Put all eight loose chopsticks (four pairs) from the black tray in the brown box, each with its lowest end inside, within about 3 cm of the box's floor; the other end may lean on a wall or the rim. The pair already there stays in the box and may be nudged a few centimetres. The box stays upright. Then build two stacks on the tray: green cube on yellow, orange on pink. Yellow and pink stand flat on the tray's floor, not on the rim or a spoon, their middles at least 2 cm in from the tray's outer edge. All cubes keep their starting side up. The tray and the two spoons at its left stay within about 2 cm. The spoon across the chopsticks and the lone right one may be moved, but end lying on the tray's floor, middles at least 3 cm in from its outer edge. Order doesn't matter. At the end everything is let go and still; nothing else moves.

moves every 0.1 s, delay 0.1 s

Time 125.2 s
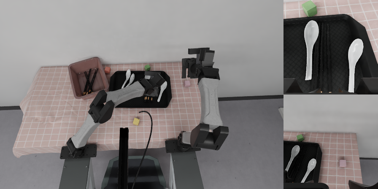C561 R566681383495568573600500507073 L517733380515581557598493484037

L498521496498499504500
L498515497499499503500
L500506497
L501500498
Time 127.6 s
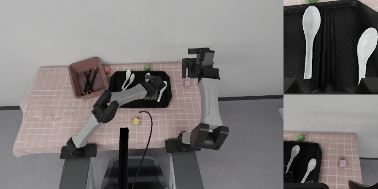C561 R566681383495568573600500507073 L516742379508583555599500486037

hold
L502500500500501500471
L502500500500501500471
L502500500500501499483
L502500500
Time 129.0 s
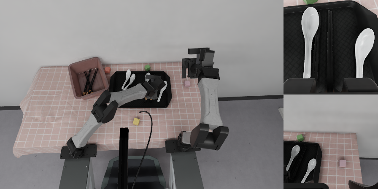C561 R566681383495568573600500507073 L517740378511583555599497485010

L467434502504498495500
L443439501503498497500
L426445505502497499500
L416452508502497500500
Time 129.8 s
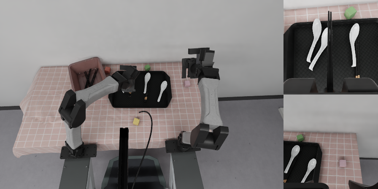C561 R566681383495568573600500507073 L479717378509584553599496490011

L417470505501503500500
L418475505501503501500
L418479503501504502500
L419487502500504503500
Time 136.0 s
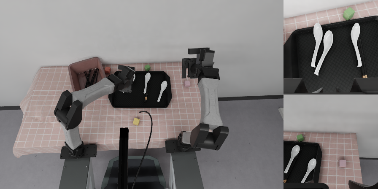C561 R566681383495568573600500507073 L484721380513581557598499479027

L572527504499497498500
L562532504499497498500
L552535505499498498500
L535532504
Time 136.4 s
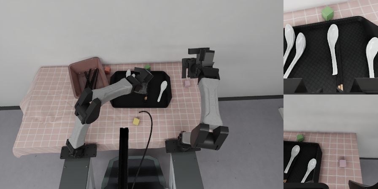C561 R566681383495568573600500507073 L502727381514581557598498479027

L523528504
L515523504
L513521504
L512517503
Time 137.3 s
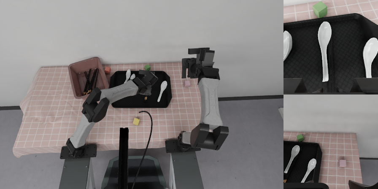C561 R566681383495568573600500507073 L508735383514581557598497481027

L507513499
L507504499
L507495501
L505493502
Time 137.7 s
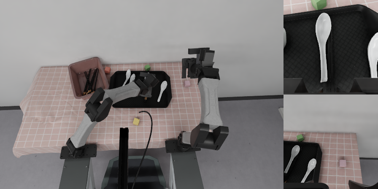C561 R566681383495568573600500507073 L508739382512582555598498481027

L502497502
hold
hold
L499503500
L498506499499500501500
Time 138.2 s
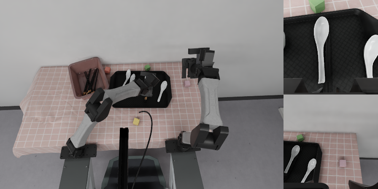C561 R566681383495568573600500507073 L510738383514582556598497481027

L497509498498500502500
L496513498498500503500
L496515497497500504500
L496515497497500504500
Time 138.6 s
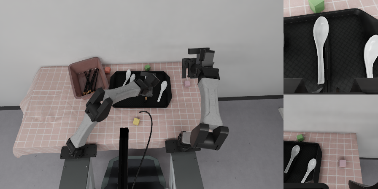C561 R566681383495568573600500507073 L510739383513582556598497481027

L496511498498500503500
L496507498
L496505498
L496505498
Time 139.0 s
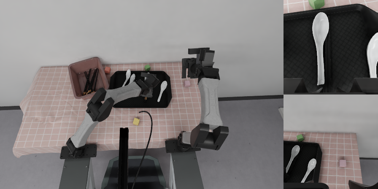C561 R566681383495568573600500507073 L510741382512583555598498481027

L496505498
L496505498
L496505498
L497505498
L497505498
L497504498
L498502499
L498501499
hold
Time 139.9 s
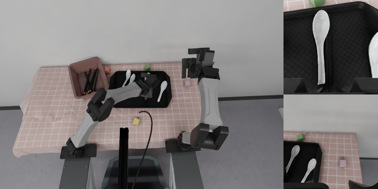C561 R566681383495568573600500507073 L509742382511583554598499481027

hold
L499501499500500500481
L499501499500500500481
L499501499500500500493
hold
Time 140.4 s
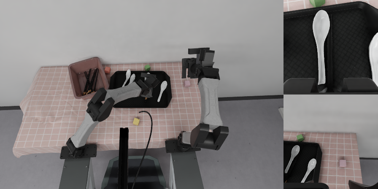C561 R566681383495568573600500507073 L509742382511583554598499481010

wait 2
L503500498
L508499497
L513497497
L518495496
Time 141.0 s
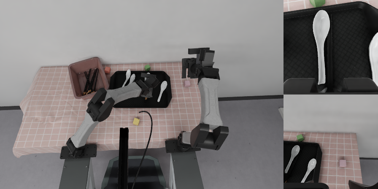C561 R566681383495568573600500507073 L509742381510583554598501481010

L520483500502500496500
L519472502504500493500
L517457506505500491500
L516443510507499488500
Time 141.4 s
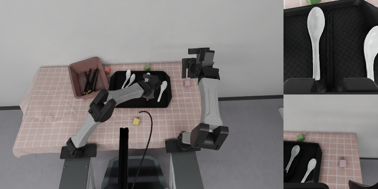C561 R566681383495568573600500507073 L511742380510584554598501481010

L512434513507499488500
L507427514507498489500
L489423515506498490500
L471423518506497490500
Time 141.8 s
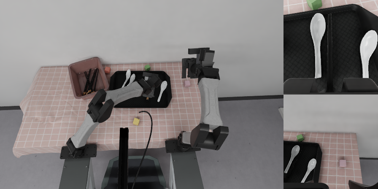C561 R566681383495568573600500507073 L511735380511583554598500481010

L447431520505496492500
L430445518503497496500
L424460516502498498500
L426468513501500498500
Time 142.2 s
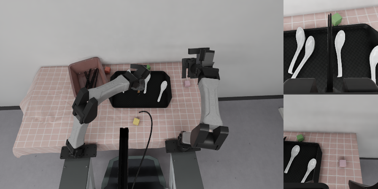C561 R566681383495568573600500507073 L489719384509581558599497489010

L427472511501501498500
L428471512501502497500
L428472512502503497500
L429474512503503498500
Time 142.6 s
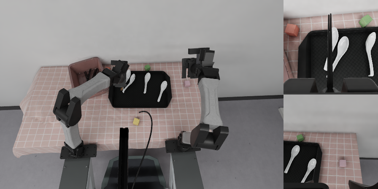C561 R566681383495568573600500507073 L466717386506583555600498493010

L430478511503503498500
L431482511503504499500
L432487511502504499500
L432491511502504499500
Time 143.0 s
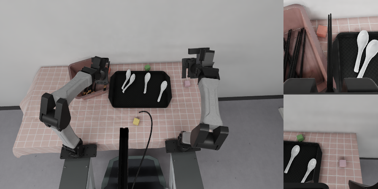C561 R566681383495568573600500507073 L439715389502584554600499497010

L436500511503504499500
L439506510504505499500
L453518507503505500500
L465527506503505500500
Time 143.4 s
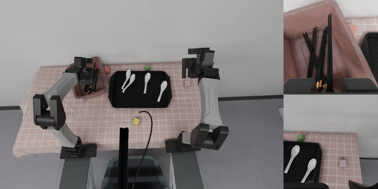C561 R566681383495568573600500507073 L414721391500584554600500501010

L483535504502506500500
L493543502499505499500
L498536499498504499500
L499525500499503499500
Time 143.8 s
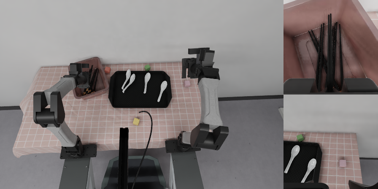C561 R566681383495568573600500507073 L410735391501584555600501498010

L498508503
L498499506502502499500
L498497505
L498497505
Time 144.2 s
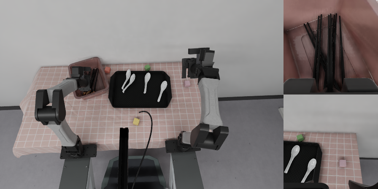C561 R566681383495568573600500507073 L410738391501584554600501497010

L498496505
L498496506
L498497505
L500497505
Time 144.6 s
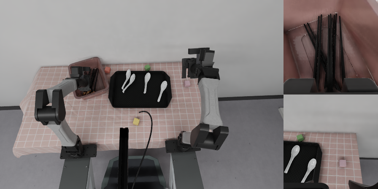C561 R566681383495568573600500507073 L409738391502584554600500496010

L500497504
L500497504
L500496504
L500496504
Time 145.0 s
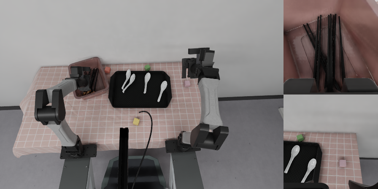C561 R566681383495568573600500507073 L409737391503584555600500495010

L500496504
L500496504
L500496504
L500497503
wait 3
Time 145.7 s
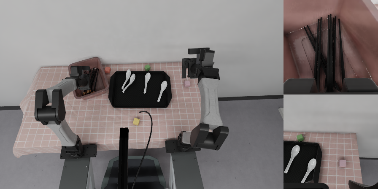C561 R566681383495568573600500507073 L409737392503583555600500495010

L500500500500499500517
L500500500500499500517
L500500500500499500511
hold
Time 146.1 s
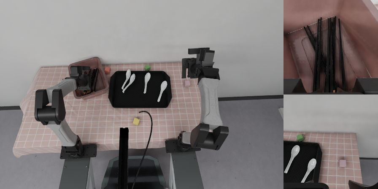C561 R566681383495568573600500507073 L409737392503583555600500495028

hold
hold
hold
L500493501502500500500
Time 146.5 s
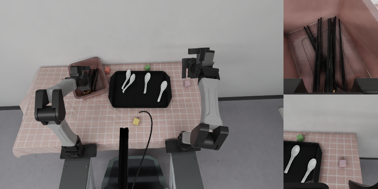C561 R566681383495568573600500507073 L409737392503583555600500496028

L500486502504500500500
R504506503498500500500 L500470504509500500500
R508513507496501500500 L500453507513500500500
R518531516490502500491 L500440499513500500500
R526545525485502500491 L500438488510500500500
R530557530483501499491 L500434475507499499506
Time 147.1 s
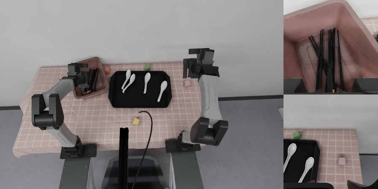C561 R571691387496576565600502504060 L409723392503578563600500496028

R531562531484501499500 L499429468507499499506
R526564527488500498493 L497422467509497499519
R522565525491500498500 L495419469512496499515
R514562517493499498500 L493429475513495499525
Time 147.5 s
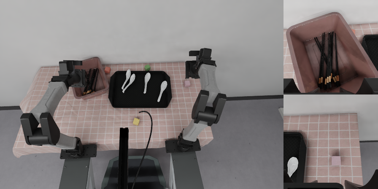C561 R578711396497585552600503502056 L410705382503576565600500497046

R509564508493499499500 L491440477512494499515
R504553500494499499500 L492460483508494499517
R501543495494500500500 L493473487505495499505
R501526494496500500500 L495486491503496500505
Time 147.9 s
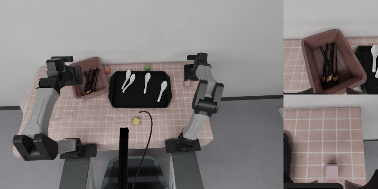C561 R581728401498587549600501502056 L408686376500567574600499501071

R500515495 L495493492501497500500
R499511494 L496495493
R500511493 L497495493
R500511494 L497494494
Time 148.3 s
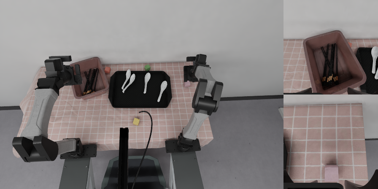C561 R581730401498587549600501502056 L408685376499567575600498503073

R499511493 L497494494
R500509494 L498494495
R500506496 L498495497
R501503499 L499498499
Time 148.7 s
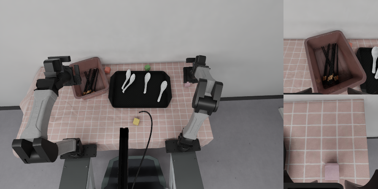C561 R581732400498588547600502502056 L407684374498566575600498504073

hold
hold
hold
hold
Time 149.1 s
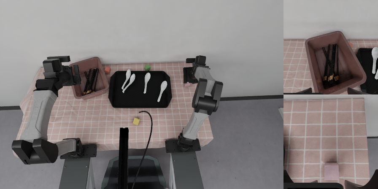C561 R581732400498588547600501502056 L407683374498566575600498504073

hold
R500505502
R500509504
R500514506
R500516506
R497516508
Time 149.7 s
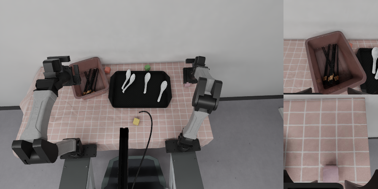C561 R581736402498588547600501502056 L407684374498566575600498504073

R494515509499498500500
R494512509
R496509510
R496502510
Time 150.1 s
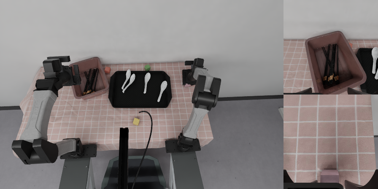C561 R582743402498589545600502502056 L407684374498566575600498504073

R496496510
R496494509503499500500
R496494509503499500500
R496494509
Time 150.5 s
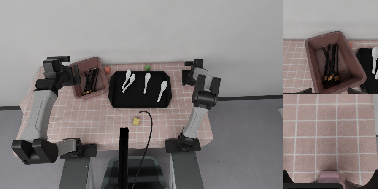C561 R582744403498589545600501502056 L407684374498566575600498504073

R495494507
R496495507
R496495506
R498495506
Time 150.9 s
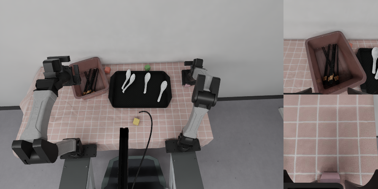C561 R581744403498589545600501502056 L407684374498566575600498504073

R500495506
R501495505
R500497502
hold
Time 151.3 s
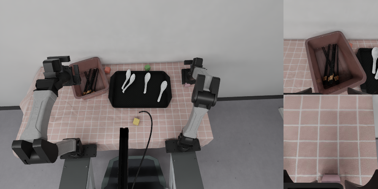C561 R581742405498588547600501503056 L407684374498566575600498504073

hold
hold
R500500500500500500468
R500500500500500500468
R500500500500500500482
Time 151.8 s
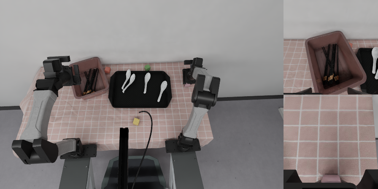C561 R581742405498588547600501503035 L407684374498566575600498504073

R500500500500500500495
R500500500500500500495
R500500499500500500495
R500494501501500499505
R500487502503500499500
R501471506507500498500
R502455509511500497500
R502444509512500497500
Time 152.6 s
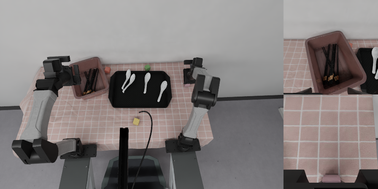C561 R581740405498587549600500503029 L407684374498566575600498504073

R500441508510499497500
R486448508506495498500
R474456509503493499500
R453467512502489499500
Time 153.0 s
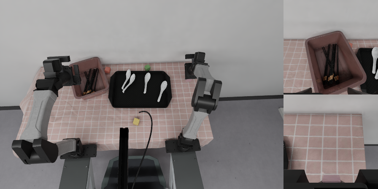C561 R577726407498585552600499506029 L407684374498566575600498504073

R439473515502487499500
R430483515501486500500
R429492515499487500500
R433506514497488500500
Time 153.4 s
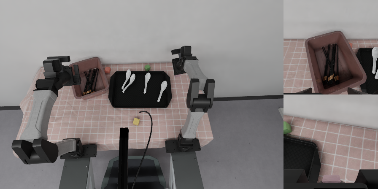C561 R557720411489584552597499523029 L407684374498566575600498504073

R436519512495489500500
R444531508495490500500
R452536507495490500500
R471537506497493500500
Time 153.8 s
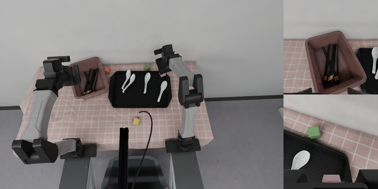C561 R531727414480587546592500539029 L407684374498566575600498504073

R485535506498496500500
R496528503
R501525498
R502520495
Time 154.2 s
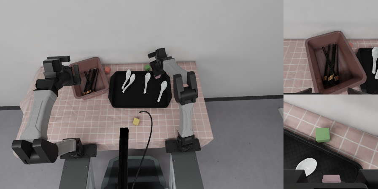C561 R527734418479586546591500542029 L407684374498566575600498504073

R502517491497499499500
R503517489496499499500
R503516489495499499500
R503514490496499499500
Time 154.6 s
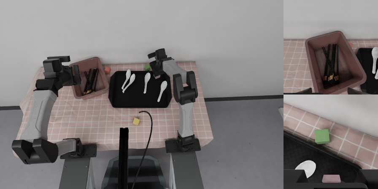C561 R527735418479586547591500542029 L407684374498566575600498504073

R502514490496499499500
R502513491496499499500
R501508495
R501504497
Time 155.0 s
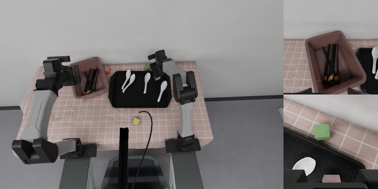C561 R528738416479587545591500542029 L407684374498566575600498504073

R501501498
hold
hold
hold
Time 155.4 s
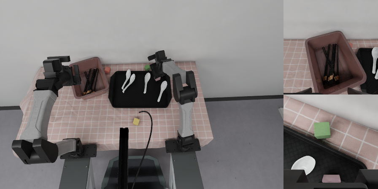C561 R528739416479587544591500542029 L407684374498566575600498504073

R500502499
R500505499499500500500
R501507498
R501509499498500500500
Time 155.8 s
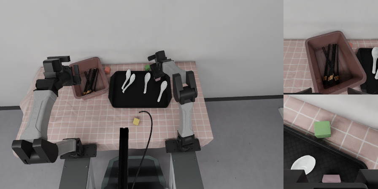C561 R528739415479588544591500542029 L407684374498566575600498504073

R500507499
R500505500
R500501501500500500526
R500500501500500500526
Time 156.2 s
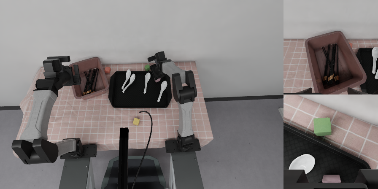C561 R528741415479588542590501543038 L407684374498566575600498504073

R500500501500500500516
hold
hold
hold
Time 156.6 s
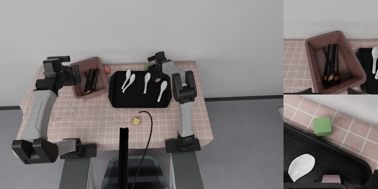C561 R528742415479588542590501543055 L407684374498566575600498504073

hold
R500499502
R500491503502500500500
R499482505504500501500
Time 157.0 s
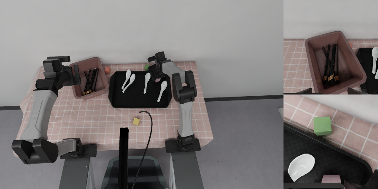C561 R528742415480589541590501543055 L407684374498566575600498504073

R499466508508500502500
R498450511512500502500
R499443508513499502500
R499440504512498502500
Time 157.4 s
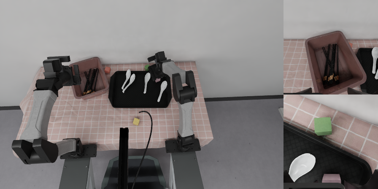C561 R528739415479588543590501543055 L407684374498566575600498504073

R495444484509494502500
R491452465505490501500
R483462442503485500500
R474469430503480500500
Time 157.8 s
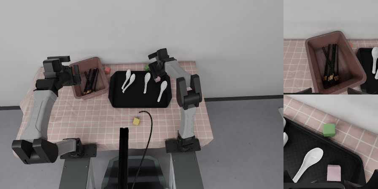C561 R527727408476586545588499548055 L407684374498566575600498504073

R469477422502478500500
R468483422502478500500
R469489423502479500500
R470493423501480500500
